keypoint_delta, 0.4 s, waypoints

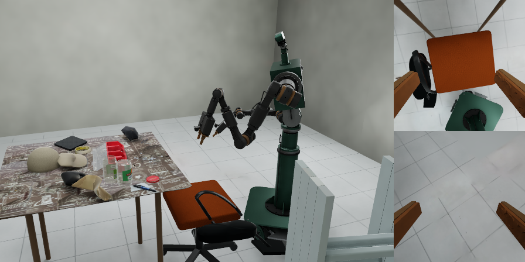R 146 1029 2751, -63 75 17, 29 3 96, 72. L 18 753 1918, -33 94 -6, -18 0 98, 72. Base. Head 0 25. Camera 846, 0 34 94, 100 0 0

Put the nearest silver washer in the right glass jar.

R500500500500500500500500500 L500499501500501500499500500 B518492484
